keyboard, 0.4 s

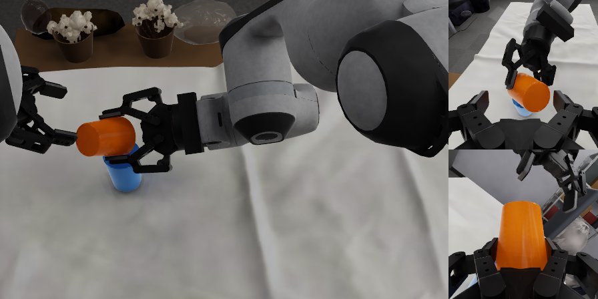R -183 819 665, -98 18 -4, -14 -61 78, 59. L -240 748 650, 75 60 27, 29 6 -95, 85. Camera 946, 0 79 62, 100 0 0

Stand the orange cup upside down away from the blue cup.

R> d4 f1 w6 k15 e2 j5 x40
